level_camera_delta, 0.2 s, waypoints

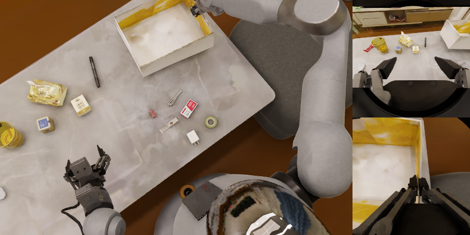R 83 1167 715, -12 93 34, 88 -6 48, 5. L -290 1056 157, -37 56 74, 89 -2 46, 98. Camera 1300, 0 97 25, 100 0 0

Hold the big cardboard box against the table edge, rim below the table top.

R529499457499497501495 L500500500500500500500
